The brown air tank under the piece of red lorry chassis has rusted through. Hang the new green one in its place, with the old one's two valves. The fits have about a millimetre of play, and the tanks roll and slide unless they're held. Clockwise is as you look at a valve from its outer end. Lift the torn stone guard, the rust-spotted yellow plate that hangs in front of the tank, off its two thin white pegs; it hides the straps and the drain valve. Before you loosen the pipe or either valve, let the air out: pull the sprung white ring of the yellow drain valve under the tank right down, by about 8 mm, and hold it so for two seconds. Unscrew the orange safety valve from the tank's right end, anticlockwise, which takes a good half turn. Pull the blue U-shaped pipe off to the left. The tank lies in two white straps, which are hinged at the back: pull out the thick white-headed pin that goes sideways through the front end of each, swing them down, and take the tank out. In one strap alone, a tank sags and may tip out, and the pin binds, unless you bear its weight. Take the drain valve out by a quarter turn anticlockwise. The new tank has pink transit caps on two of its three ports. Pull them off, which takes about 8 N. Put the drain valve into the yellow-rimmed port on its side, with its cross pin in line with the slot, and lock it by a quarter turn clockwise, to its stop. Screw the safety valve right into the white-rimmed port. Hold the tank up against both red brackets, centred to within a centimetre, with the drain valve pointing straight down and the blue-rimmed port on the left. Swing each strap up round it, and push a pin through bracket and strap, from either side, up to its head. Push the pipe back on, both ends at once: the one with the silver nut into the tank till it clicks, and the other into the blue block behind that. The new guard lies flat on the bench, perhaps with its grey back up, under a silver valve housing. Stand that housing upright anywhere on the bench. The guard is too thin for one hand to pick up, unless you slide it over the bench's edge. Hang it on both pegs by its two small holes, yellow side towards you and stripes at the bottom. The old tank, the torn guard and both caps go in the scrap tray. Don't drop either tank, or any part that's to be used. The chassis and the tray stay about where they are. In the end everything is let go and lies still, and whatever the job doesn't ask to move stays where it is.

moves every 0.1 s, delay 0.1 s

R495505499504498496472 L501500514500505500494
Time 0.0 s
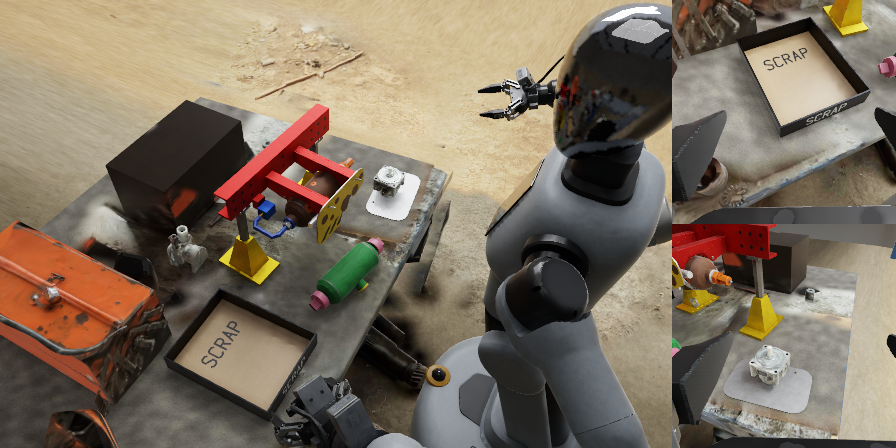C549 R593723548404525513513500599099e684746462 L485731352451560563578499562098e608701286

R489509499508496491473 L502500528500510500494
R479516497514491483460e534470525 L502500536500513500488e473478487
R472521495519488478463e542458537 L502499537501513500491e471474487
R467527491520484474472 L503501545500516500482
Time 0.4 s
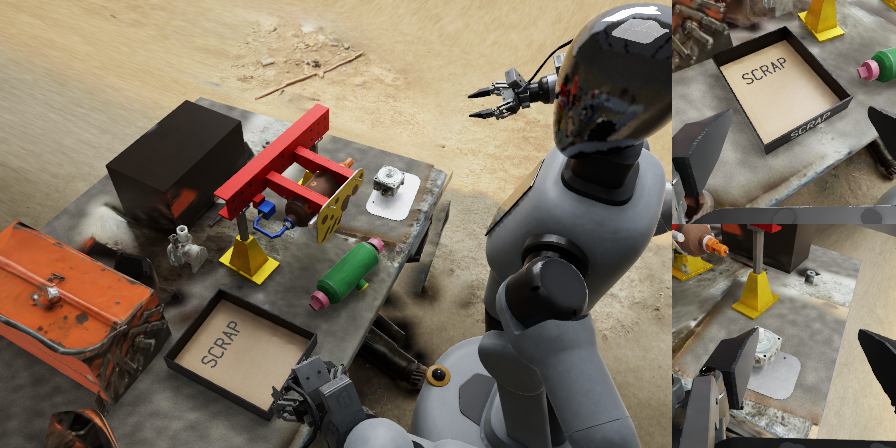C549 R588728549409539511505483598061e690739469 L485730363459559570586499551089e599697283

R466528491520483474487 L503501555500519500486
R466527492519480475500e515445571 L504501561500521500480
R466527491517478475500e505436579 L503500559500521500486e432480498
R468530493515476474500 L503499559500521500480e428477504
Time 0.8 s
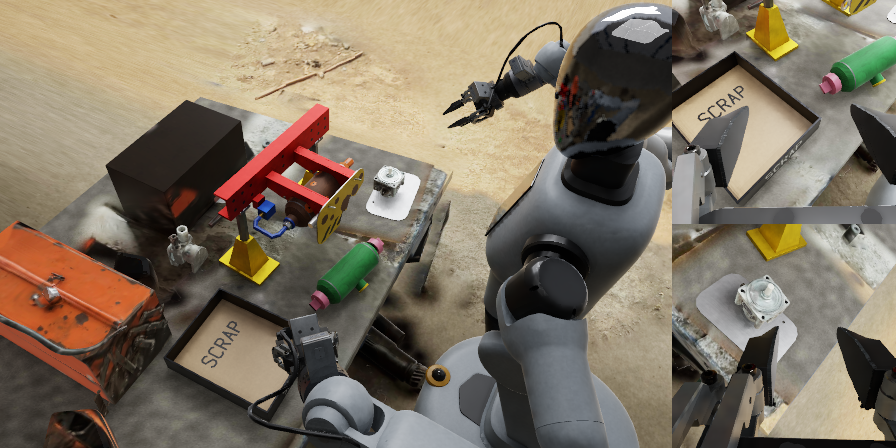C549 R574738546426567505471461587041e697719494 L487730386479559578597500525068e577691280

R469529494514476475500 L503501557500521500486
R469529496512475475500 L503501557500521500479
R469528496511473476500 L502502557500520499486
R470528499508472476500 L501501557500520499480
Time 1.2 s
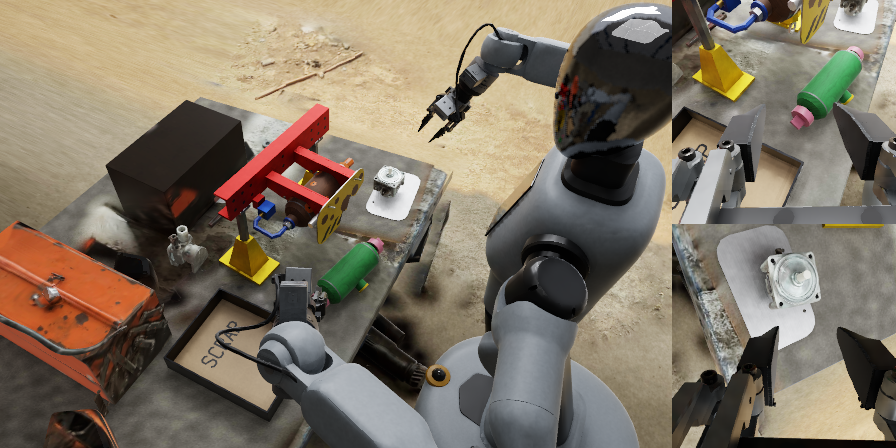C549 R561749543453588499430463561041e683689526 L488729410504558581600501495045e547682286

R472529500506472476500 L500502556500520500486
R474529504505474477500 L499502556500520500489
R475528503503475479500 L499502556500520500495
R480520503502481484500 L498502547500516500500
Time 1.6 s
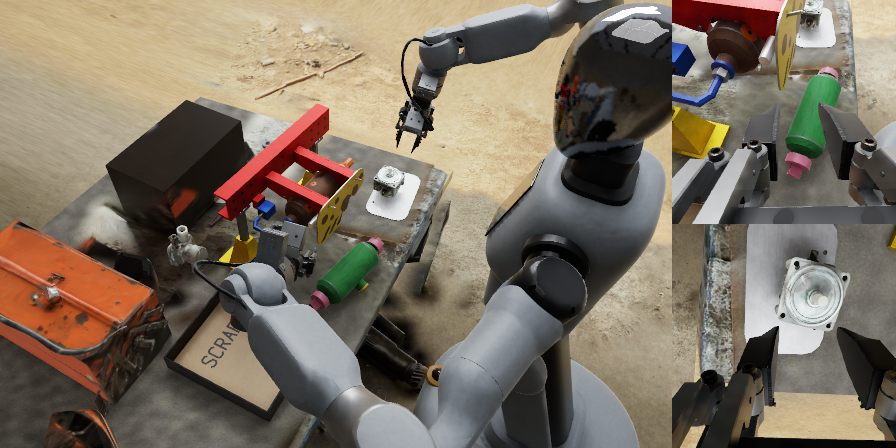C549 R549760541485599493404487524041e646654542 L490729434528558576593501464028e520674303

R484513504502487490500 L496501536500512500500
R492507503501494495500 L496500531500510500500
R497502502 L498500532500510500500
L498500519500506500500
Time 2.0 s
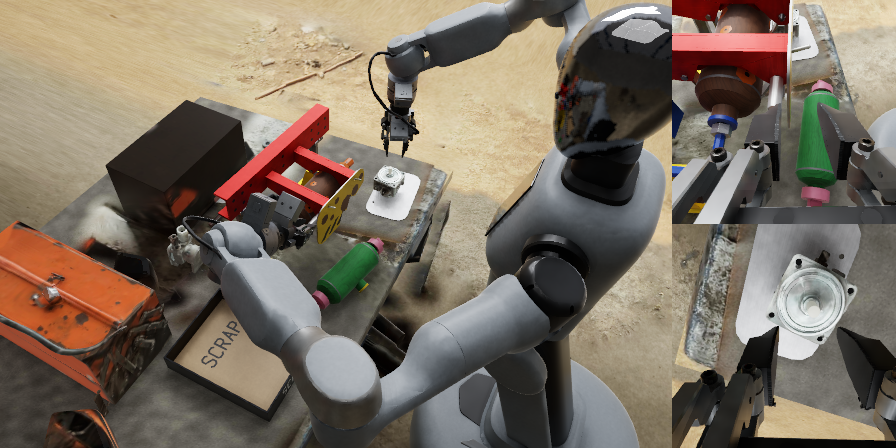C549 R544765542499600494400500508041e625648542 L490729450543558569585501447027e505670322

L496500505
L497500499
hold
hold
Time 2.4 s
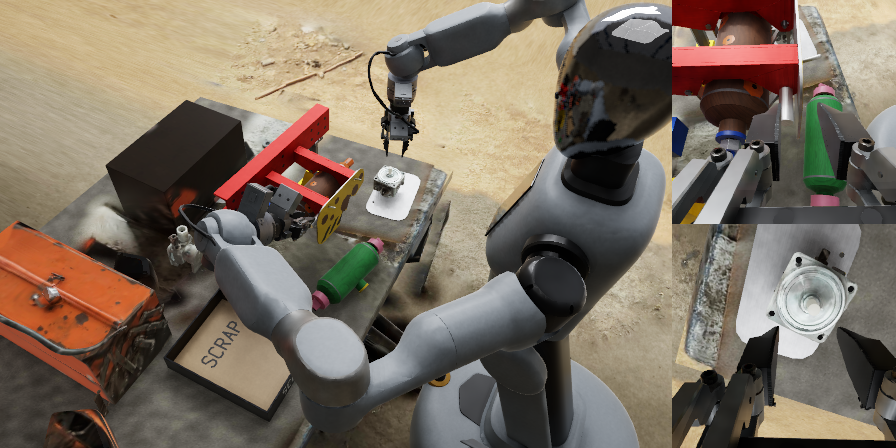C549 R544765542499600494400500508041e624649542 L489729453545558568583501444027e502670327

hold
R498509498 L504505505
R497517497 L508509509
R498524497 L513512513
R497526498 L515514515
R497525498 L514514513
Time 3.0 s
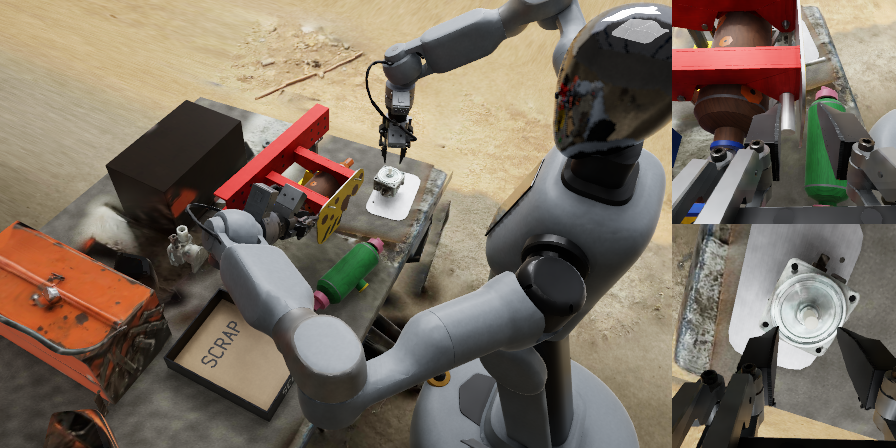C549 R543771541499600493400499508041e622651542 L492732457544558568583501445027e501671329

R498522498 L512513511
R499512500500501500460 L507508505500500500473
R500504500500501500460 L504503501500500500473
R499499501501501501470 L501501499500500500483
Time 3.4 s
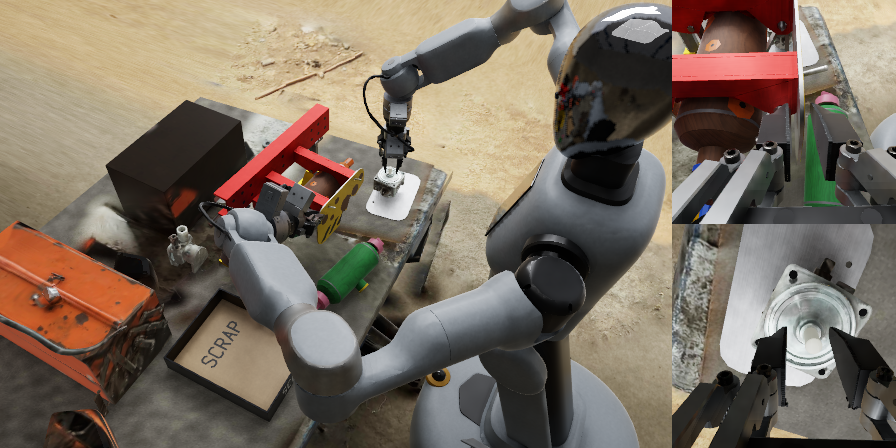C549 R542778540499600493400500508020e618654542 L496735461545558568583501445010e500672331

R499499501500500500490
R499500501500500500490
R499500501500500500490
hold
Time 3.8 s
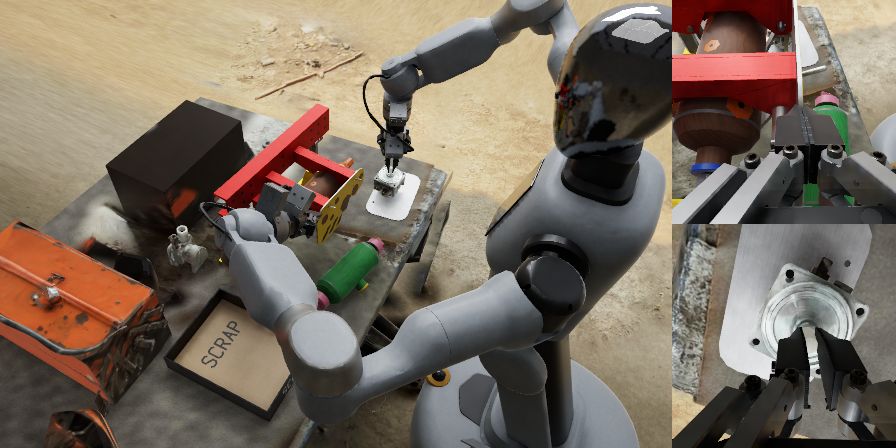C549 R542778540499600493400500508011e618654542 L496735460545558568583501445003e500672331

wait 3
R499490501 L506498496
R499482501 L513495491
R490479510 L519492487
R481481519 L521492486
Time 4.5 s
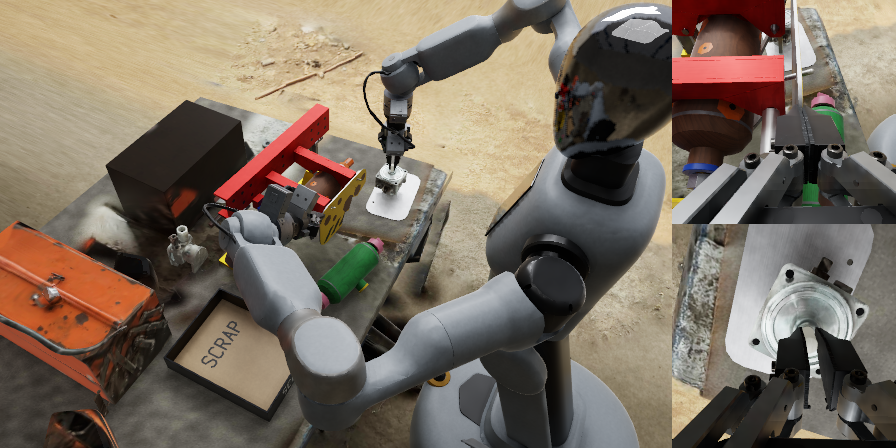C549 R543775540500600493400501508011e618653542 L498734459544557569584502445003e502672327

R474488532501502502490 L519493482499499499498
R470495538501503501490 L517492479499497498498
R469498542 L512494465498493496498
R468498542501502501490 L508497452497489494498
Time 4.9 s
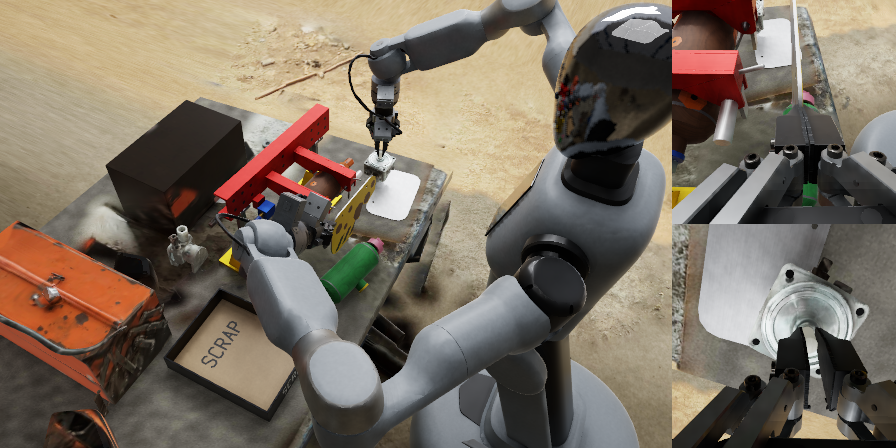C549 R532772553500600493400501509011e609655540 L505733447542558570586498450003e511673314

R468497543501503501490 L505500442497484491498
R469497543501503501490 L507499439497481489498
R470497542501503501490 L502503439496474484498
R472498540501503501490 L497505443497469480498
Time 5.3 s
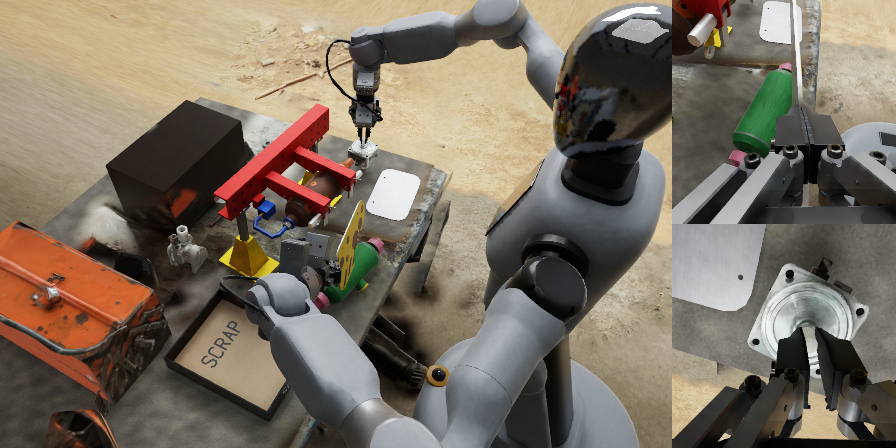C549 R522773566500600493401501511011e597662538 L505734425531557576595483474003e529676296

R481504528501503501490 L478516455500464476498
R489510518501502502490 L463525467502462473498
R497512508 L454533470502461471498
R498512504 L450534469503461471498
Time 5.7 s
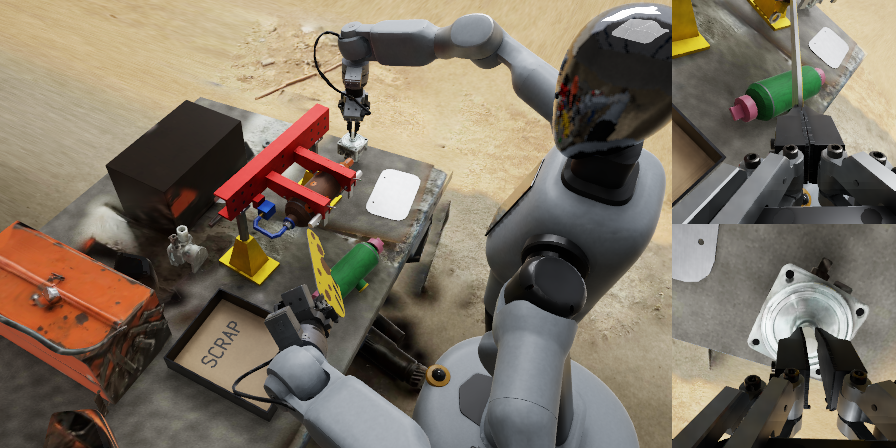C549 R516776575499600493401500513011e587671533 L494741408508549587583449522003e551681284

R497507501 L454532471507463470498
R498504501 L457530473511465471498
R498500502 L459528474515466471498
R499500502 L461527475517466471498
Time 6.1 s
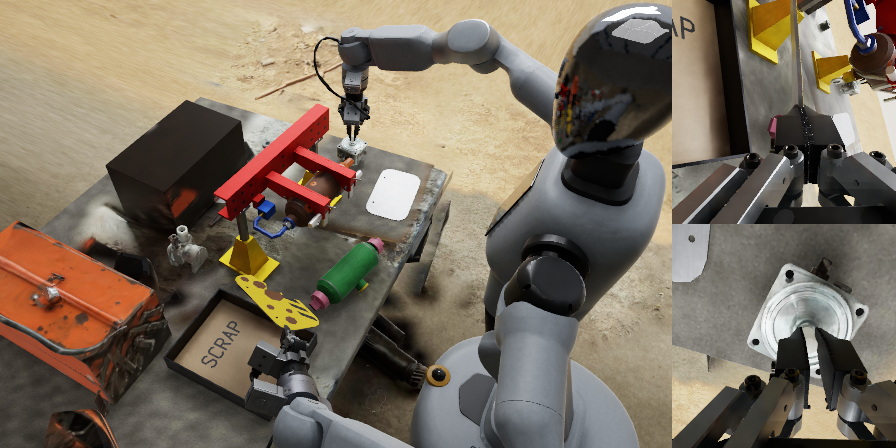C549 R516779575499600493401500513011e586674533 L475753397480540589533417545003e553681283

L467529478515471474498
L473530482513476478498
Re497496498 L484533491507487489498
Re497496498 L495536497501496497498
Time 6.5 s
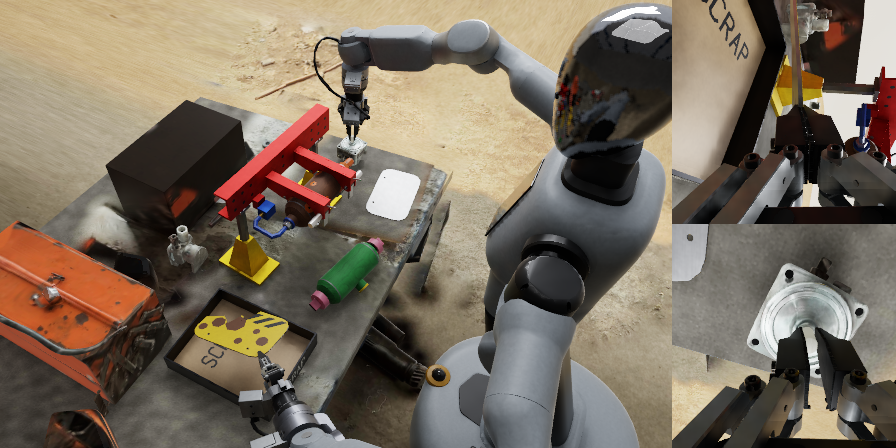C549 R515779575498600493401499513011e586674533 L462765389458532585487405530003e546680286

L499533499
L498528498
L498522499
L498518499
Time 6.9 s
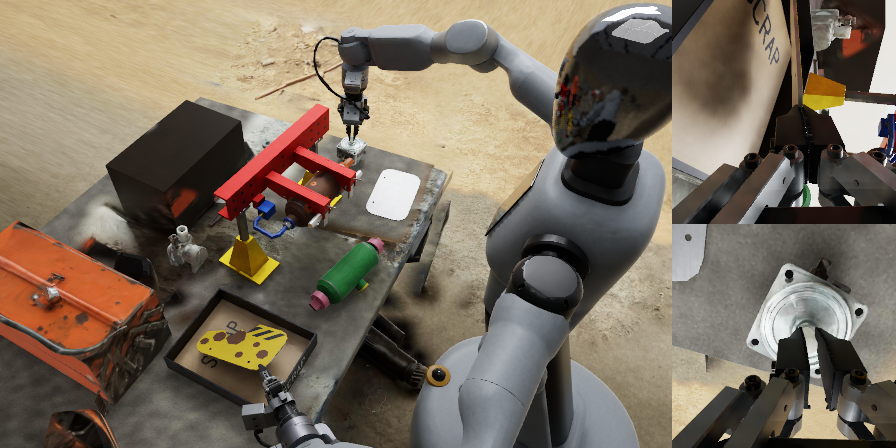C549 R515779575498600493401499513011e585673532 L462778388457533584485406529003e533679292

L498509499
L498502500
L497497501
L498497502
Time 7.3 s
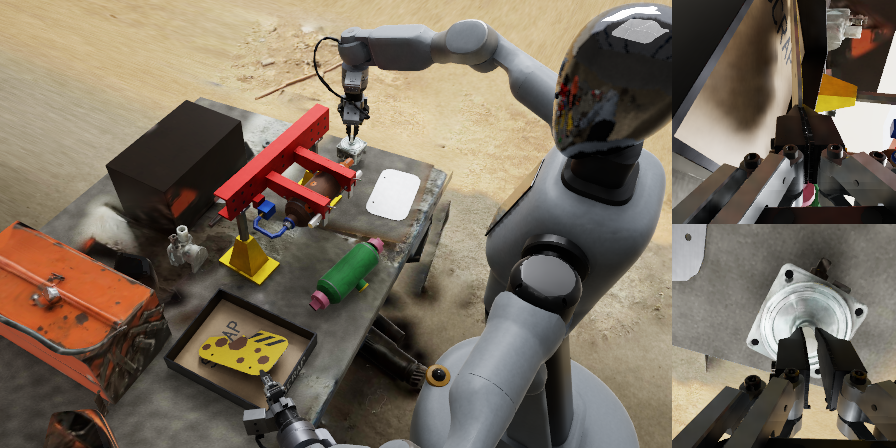C549 R515779575498600493401499513011e585673532 L462782388457534584485406530003e529680295

L498497501
L498497501
L498498501
L498497502
L499497502
L499498502
L499497502
L498497501
L499497501
L498497501
R500500500500500500524 L498497502501500501518
R500500500500500500524 L498497502501500501518
R500500499500500500521 L499498501500500500515
R500501499500500499507 L499499501500500500505
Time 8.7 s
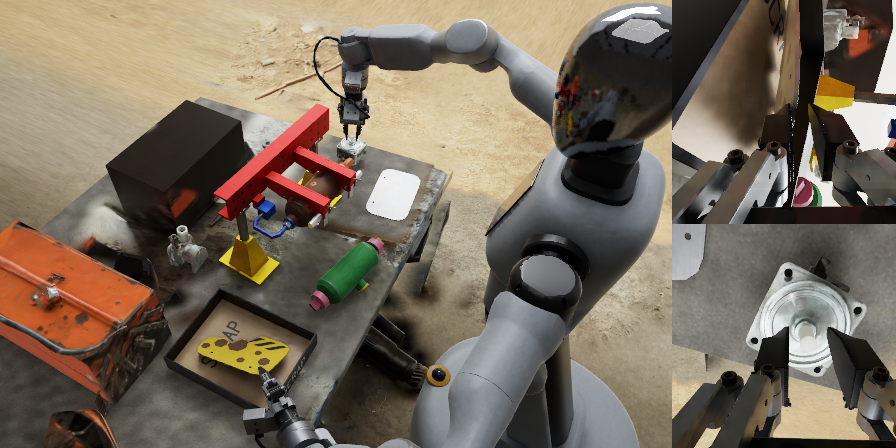C549 R515779576498600493401499513030e585673532 L462782388456533584485406530016e529680295

L498498501
L498497502
R500502499 L499498501
R500502498 L499498501
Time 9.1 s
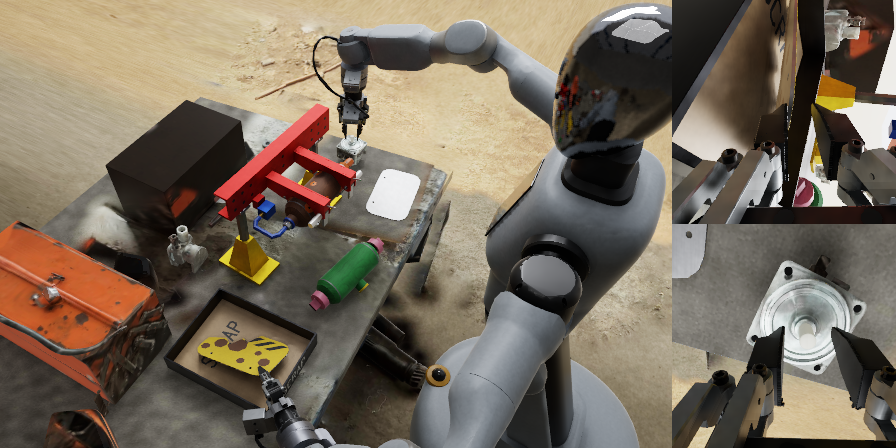C549 R515779576499600494401500513033e585673532 L462782388456533584485406530019e529680295

R500492499 L503495493
R500483499 L507492486
R499470496500501503500 L511488483500500502500
R499462491499502505500 L514485487499501503500
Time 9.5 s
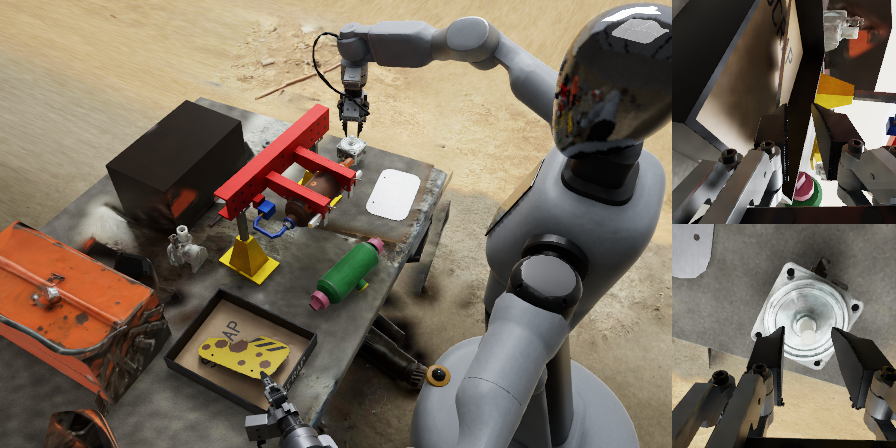C549 R515774575499600494401500513033e587669533 L464780384456533584486406530019e534679292

R501465471498503512500 L516480512496503510523
R501473453497505519500 L516475537493505516523
R507479438495504521500 L521469558492507519520
R506481431495503521500 L522468561491506521508
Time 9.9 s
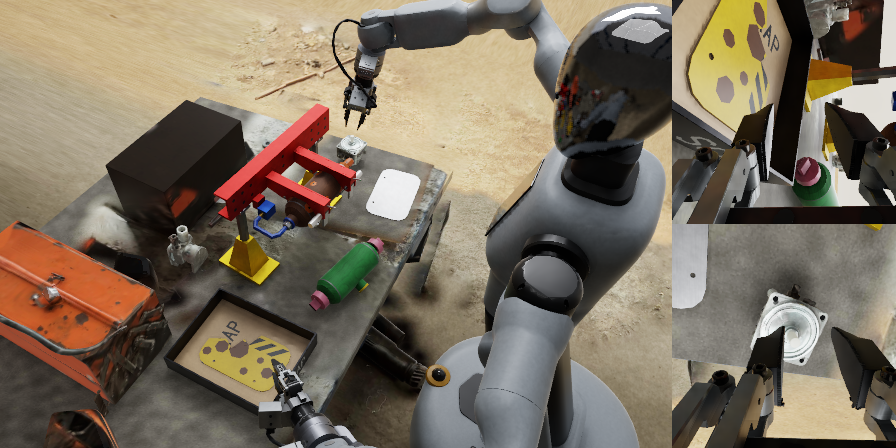C549 R515761566477597493405479522033e609655540 L470774389455534582503408540040e542679287

R505480432495503522500 L525468564491506521500
R504480433495504522500 L526468564491506521500
R505480434495505522500 L526471565491506521500
R504478434496504523500 L525474565490506521500
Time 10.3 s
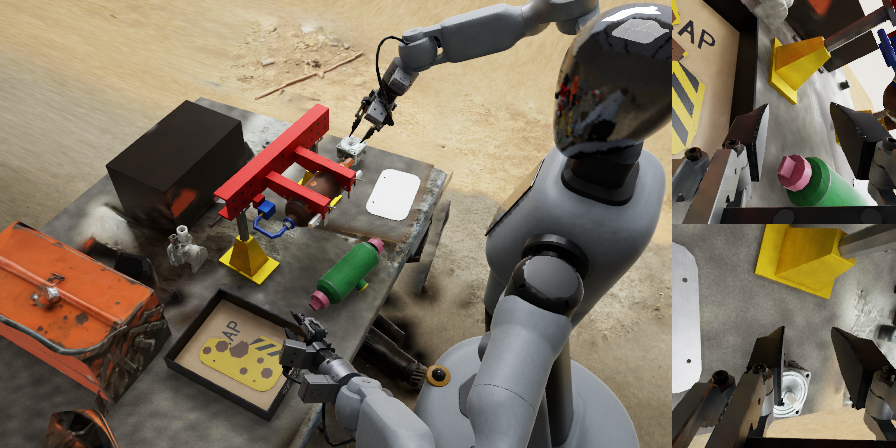C549 R516753544447585492418452531033e639655543 L478763413450532580534422553045e535679292

R505480441496503520505 L526489565489504521500
R505483447496503517505 L525501564490503521500
R503487460497503514500 L527512564489503520500
R504492466498502510500 L520514561489500520500
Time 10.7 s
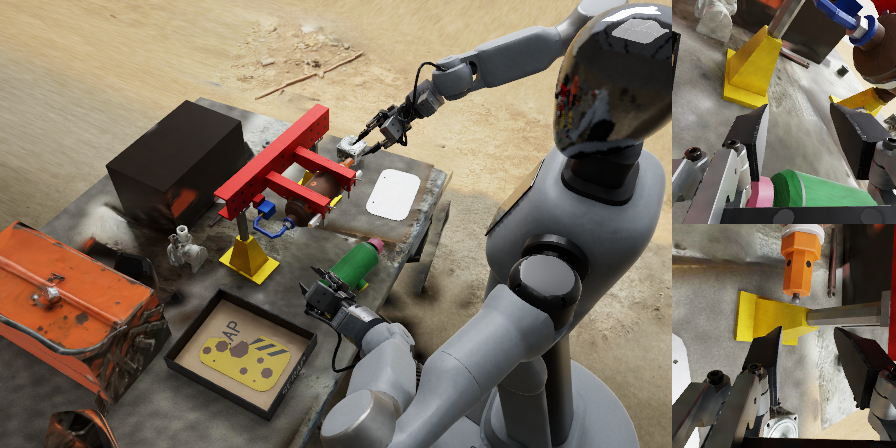C549 R516744524425566493437433538037e657664542 L488760439444528578559448562045e512685313

R503497481499501505500 L519516562489499521500e459541594
R502500491 L519516563488499522500e469536603
L517517559487499521500
L513515555488498520500
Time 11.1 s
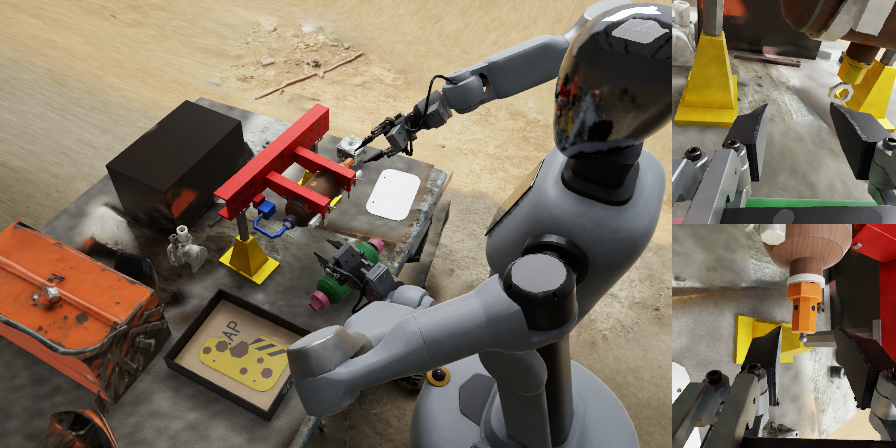C549 R517743517421561493442429540037e661667541 L496766464435523573569479569045e498701348

L508509542492498515500
L505507528494498510500
L500505512496499505500
L500502505
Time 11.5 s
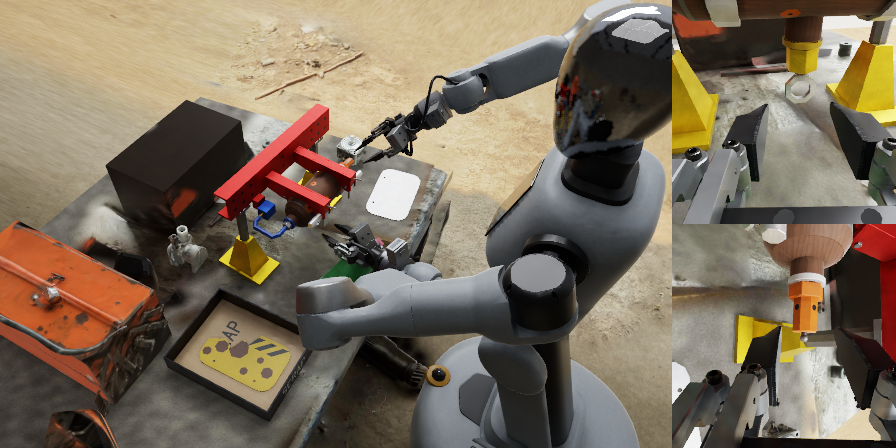C549 R517743517421561493442429540037e661667541 L500770479430518569570499571045e498707375

L498501499
L498499499
hold
hold
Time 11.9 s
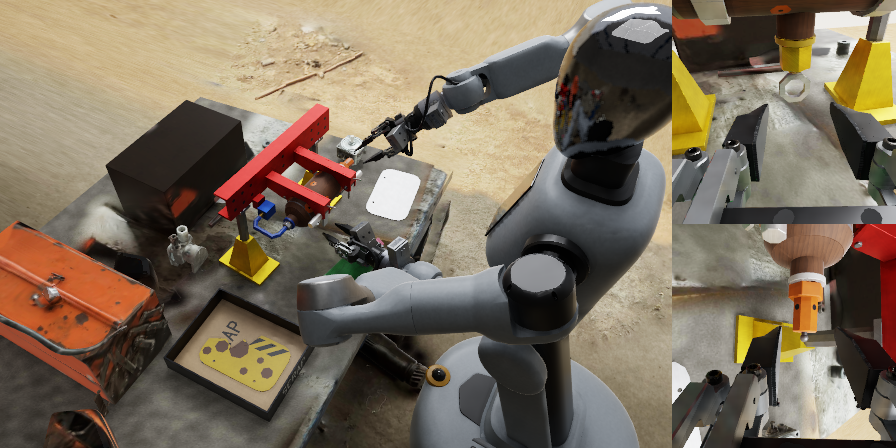C549 R517743517421561493442429540037e661667541 L500770480430519569570500571045e498707376

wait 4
L494502506500500501500
L488503512501500502500
L482503517501499503500
L479503519501499502500
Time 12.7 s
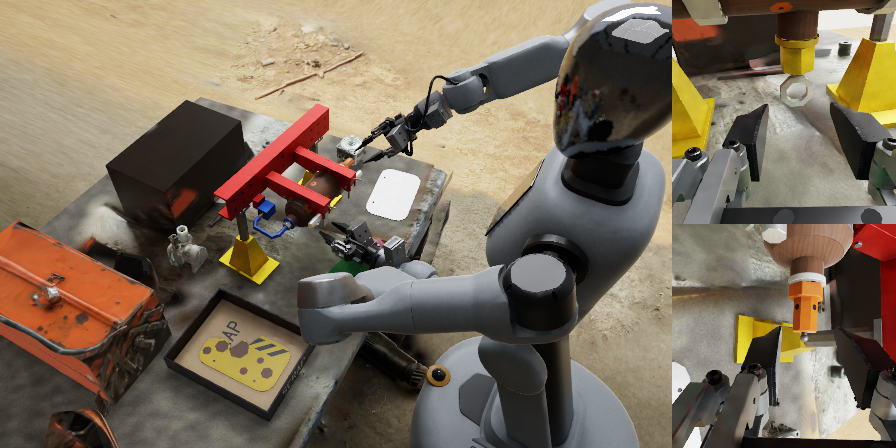C549 R517743517421561493442429540037e661667541 L497771483430517569570502571045e498707377

L481503518502500502500
L482502515
L490501509501499501460
L496499504501499501460
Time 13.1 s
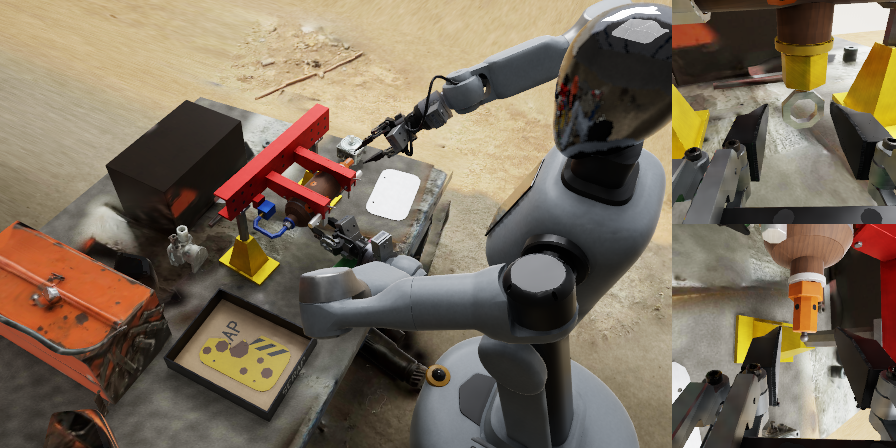C549 R517743517421561493442429540037e661667541 L490772489429515569570502571040e499707380

L500500502500500500465
L501500501500500500473
L501500501500500500473
L501500501500500500473
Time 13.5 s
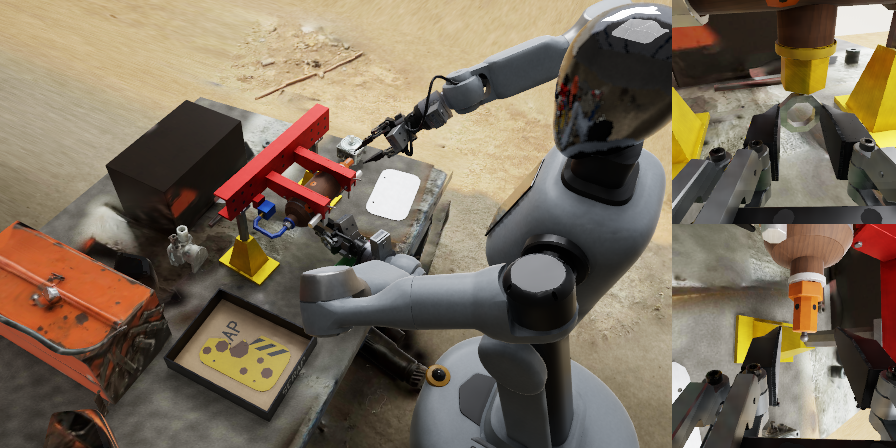C549 R517743517421561493442429540037e661667541 L490772489429514569570502572028e499708381

L501503501
L501506501
L501509501
L501511501
L501511500
L501510500
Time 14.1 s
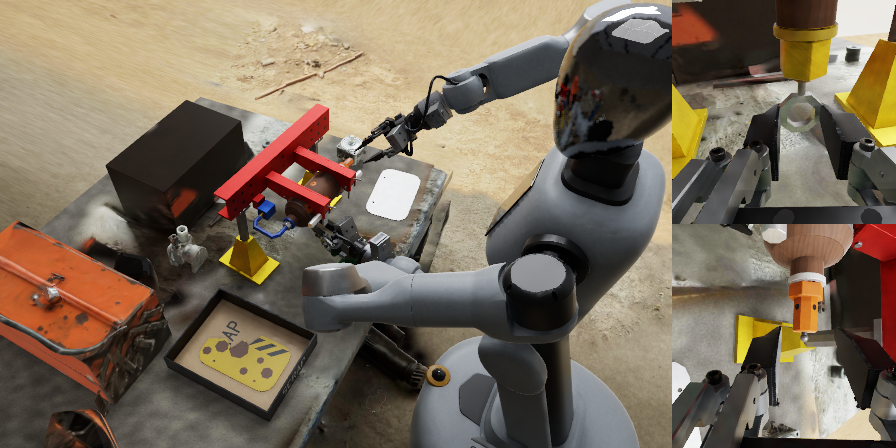C549 R517743517421561493442429540037e661667541 L490775490429514569570502572028e500708383

L501509498
L501509497
L501509497
L502509497
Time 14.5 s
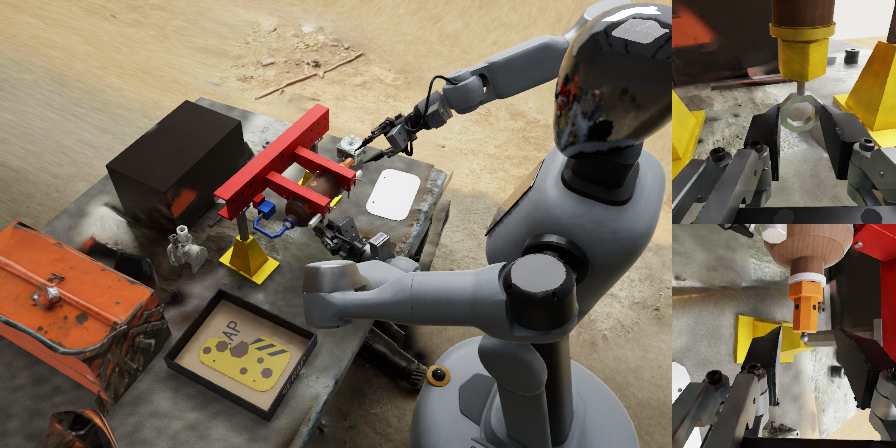C549 R517743517421561493442429540037e661667541 L489775490429513569570502572028e500707385

L502509497
L502509497
L502509497
L502509497
L502509497
L502509497
L502509497
L502509497
L502509497
L502512497
L502515497
L502514496
L503514495
L504514495
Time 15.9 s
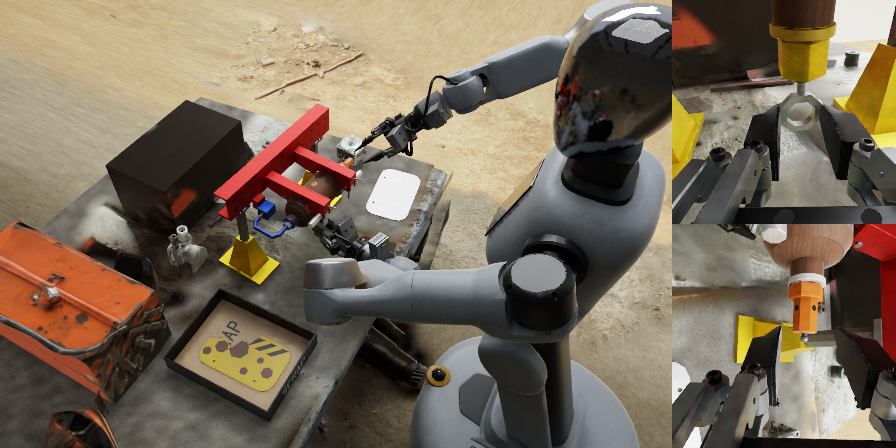C549 R517743517421561493442429540037e661667541 L489775491429511569570501572028e500707386

L504514495
L504514495
L504514495
L504514495
L504514495
L504514495
L504514494
L504514494
L504514495
L504514495
L504514495
L504514494
L504514494
L504514495
L504514495
L504514495
L504514494
L504514494
L504514495
L504514495
L504514494
L504514494
L504514495
L504514495
L504514494
L504514494
L504514495
L504508495
L504502494
L504497495e498503485
L503492497e497504482
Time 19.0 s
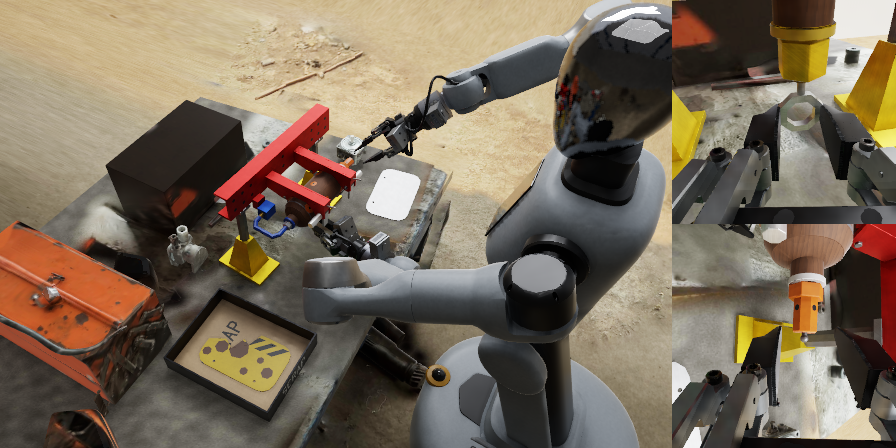C549 R517743517421561493442429540037e661667541 L489774490429513569570503572028e500706385

L502495498500500499519
L502499498500500499519
L501501499500500499517
L501500500500500500506
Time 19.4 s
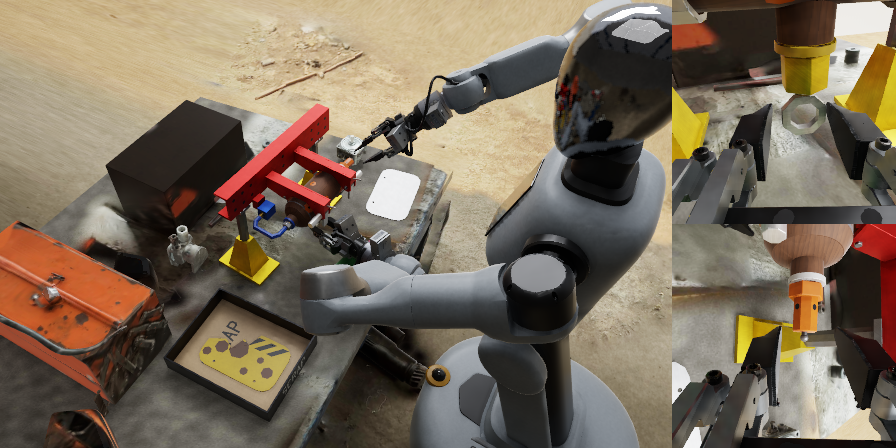C549 R517743517421561493442429540037e661667541 L490773489429514569570503572042e499707381

hold
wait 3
L507499494
L514497487
L519494475496504498500
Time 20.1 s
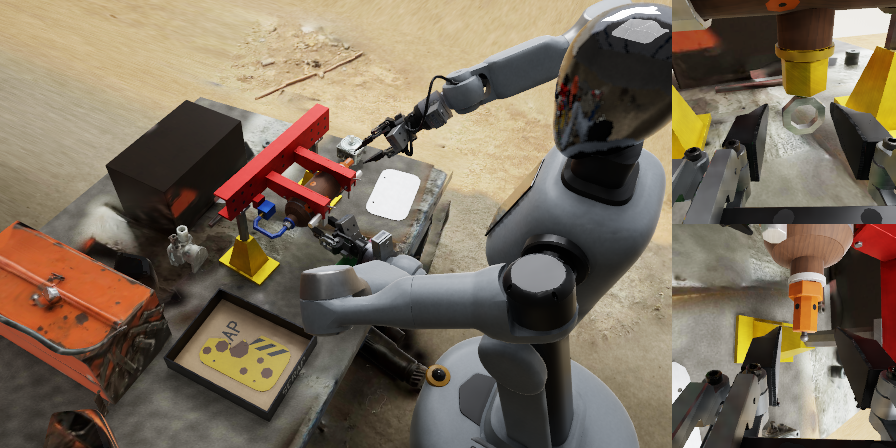C549 R517743517421561493442429540037e661667541 L491772488429514569570503572045e499706380

L521491466492507498500
L509484460483514497489
L502482460476521496489
L491473457476521497481
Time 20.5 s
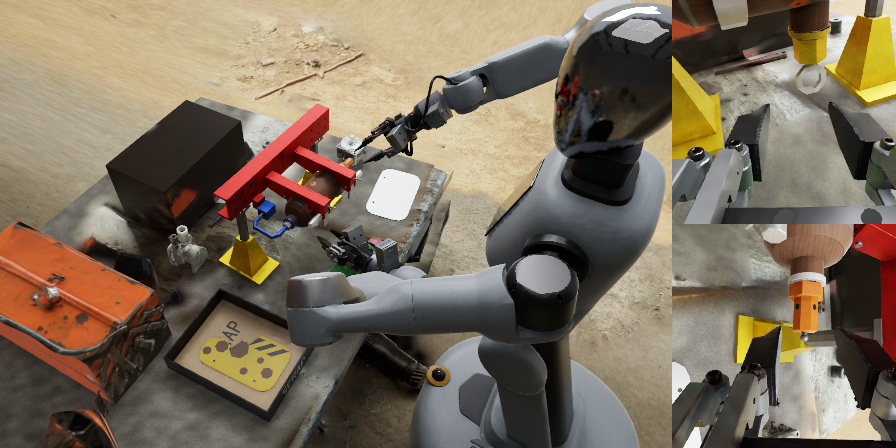C549 R517743517421561493442429540037e661667541 L496769474440530574580513559040e495691366

L496475458475522496487
L492474461476522497492
L486472465477522497500e534436441
L476471477479524497500e530450463
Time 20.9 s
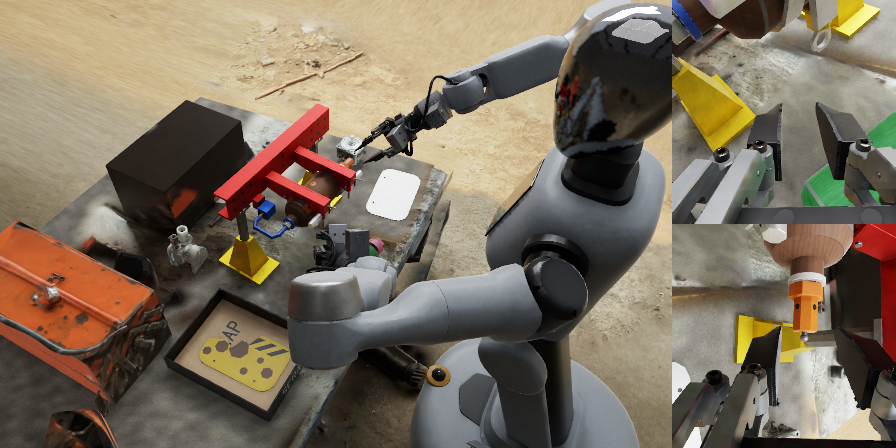C549 R517743517421561493442429540037e661667541 L494761457469561573595523522025e500656341

L466467490482525496500
L455464499484526497500
L451464504485527497500
L450465507486525497500
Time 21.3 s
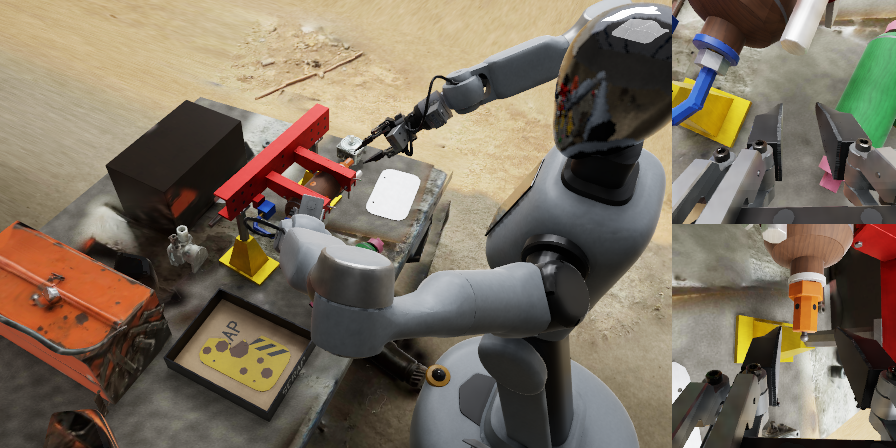C549 R517743517421561493442429540037e661667541 L486750452503581559596514476025e507639339

L453466509488523497500
L463476507491516498500e490505544
L470483505494510499500
L485492503498505499500
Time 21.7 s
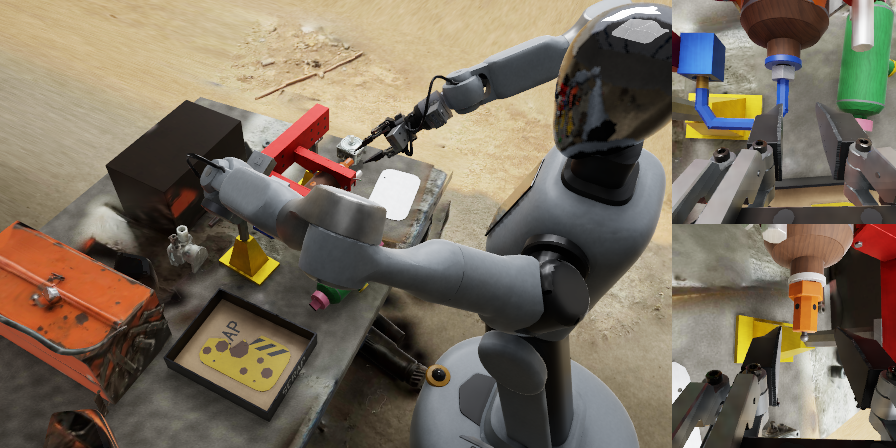C549 R517743517421561493442429540037e661667541 L473740454523588541585502447025e504636358

L492496503
hold
hold
hold
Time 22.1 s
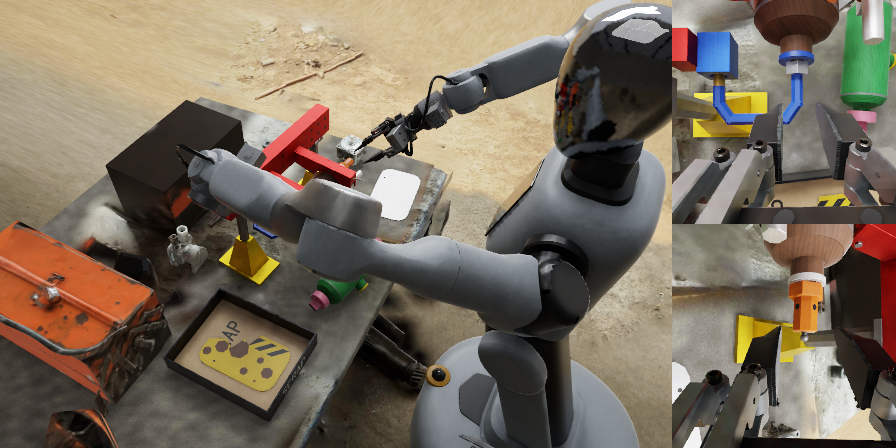C549 R517743517421561493442429540037e660667541 L470738455525589539583501445025e503637361

R495503500 L503507503
R489507500501500501500 L505514506
R485512500502500502500 L507520509
R483515499502500502500 L509522511
R485515499 L508520510
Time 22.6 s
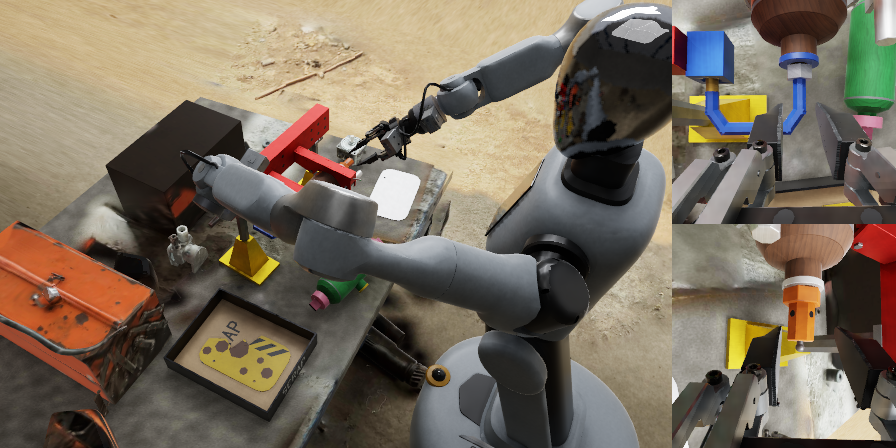C549 R512746517419558495444426539037e654665543 L472745458524589539583502445025e502640363

R488512499501500501500 L507517508
R493505500500500501462 L504509505500501500475
R498502500500500500462 L502503502500501500475
R499499501500500500473 L501500501500500500485
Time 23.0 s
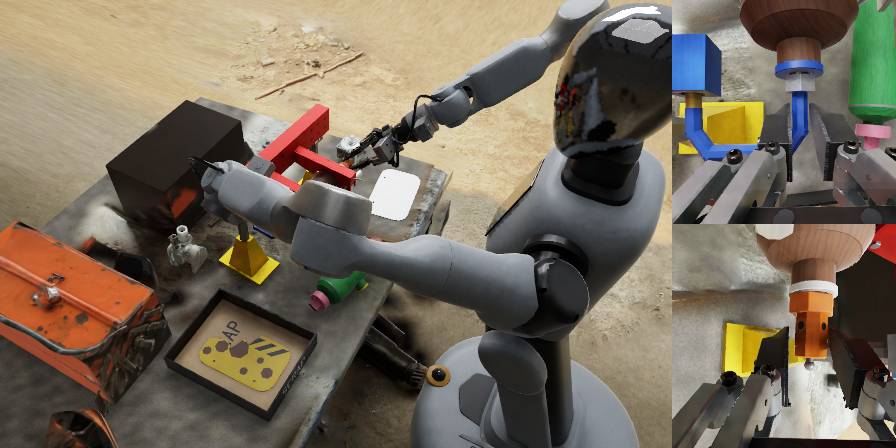C549 R509749517419558495445426538024e648664544 L474750459525589539583501444012e501642366

R499500500500500500481 L501499501500500500492
R499500500500500500481 L500499501500500500491
R499500500500500500481 L500500501500500500491
R500500501 L498499498
R501500503 L496499494
R502500504 L493500491
R503500505 L491500488
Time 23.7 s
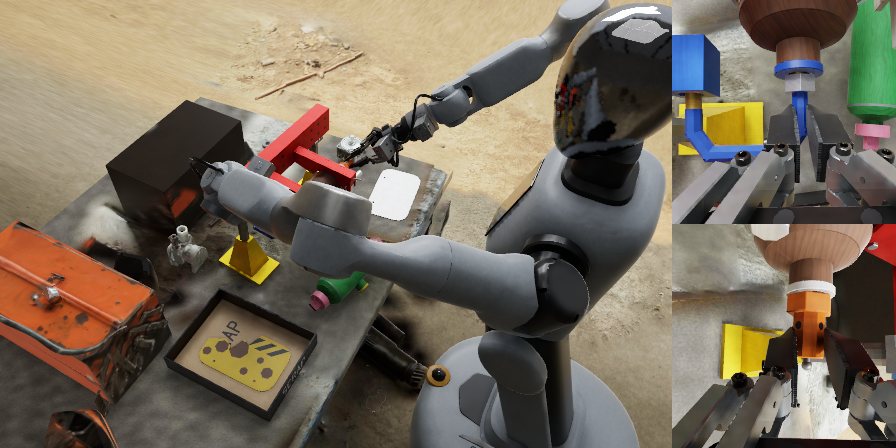C549 R509749517419558494445426538020e648664544 L474749459525588539583501444009e501642365

R501501504 L489500485
R499501501 L491500487
R498500499 L492499490e498504491
R498500497 L491499489e498505491
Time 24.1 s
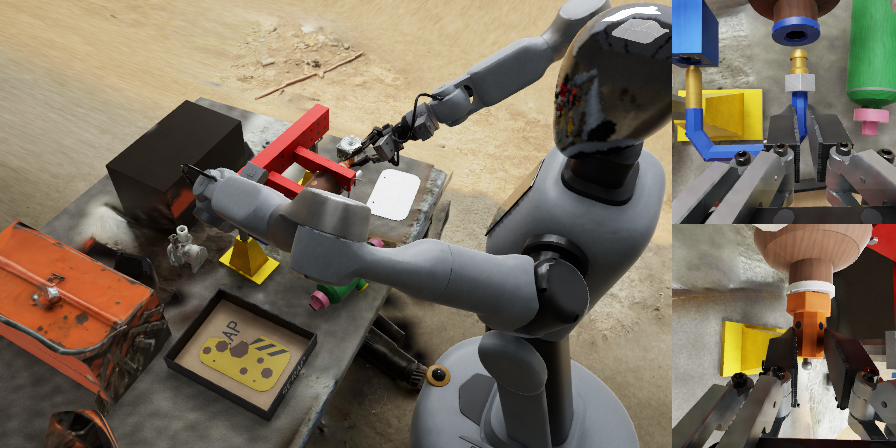C549 R509749518419558495445426538020e648664544 L470750454525589539583501444010e500643363

R498500498 L493498492
R499500498 L495499494
R499500498 L496499496
L497499498
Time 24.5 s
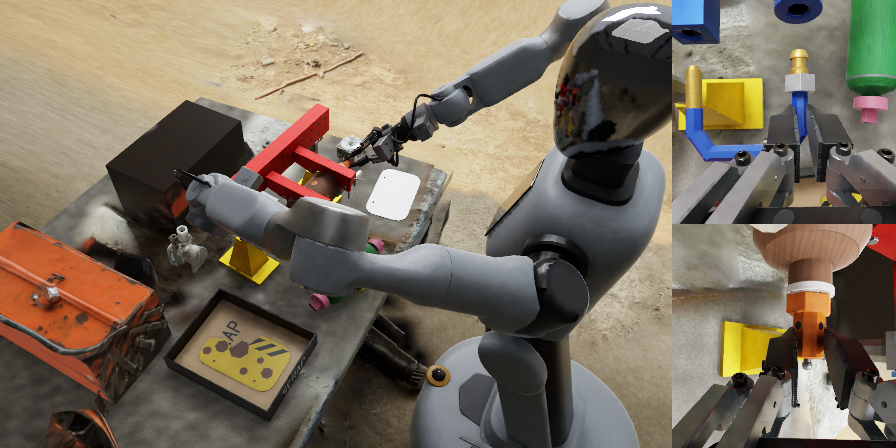C549 R509749517419558495445426538020e648664544 L468749451525589539583501444010e500644360

hold
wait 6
L503509498
L505518495499500499491
L511536490496500498491
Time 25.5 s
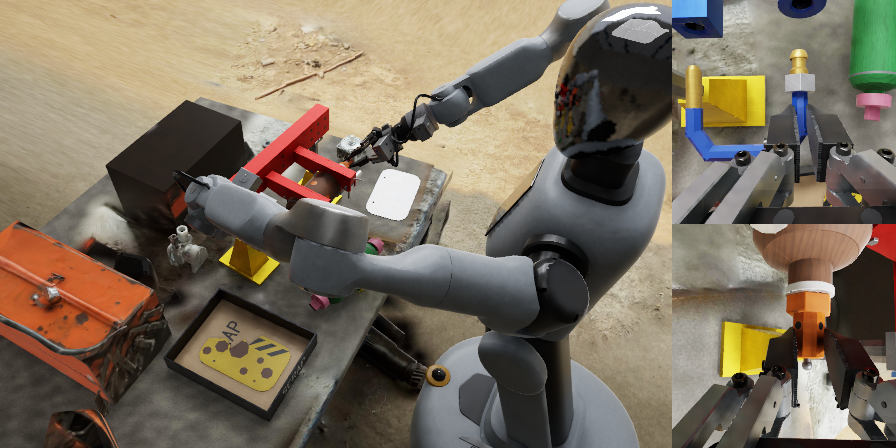C549 R509749517419558495445426538020e648664544 L468751450525589539583501444010e500645360

L514548488495500498491
L518556486495501498491
L519558485495501498491
L518555486495500498491
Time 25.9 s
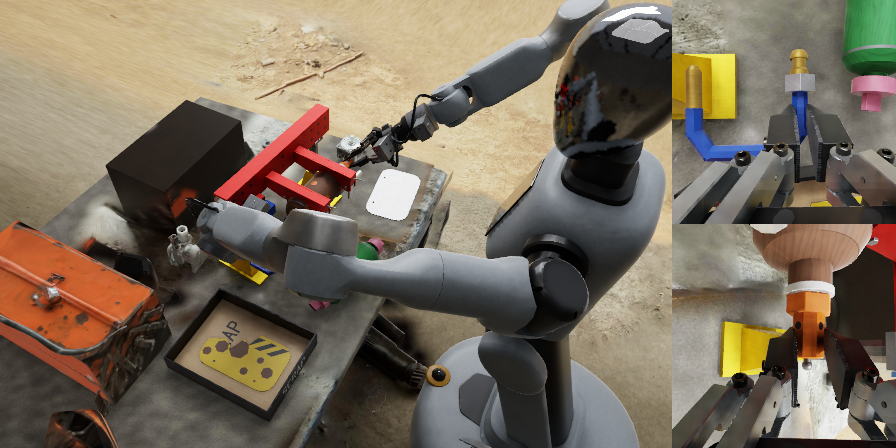C549 R509749517419558495445426538020e648664544 L472770445526590534583497444010e497651362

L517552487495500498491e492530505
L512541491496500498491e494527503
L508531496
L501522501
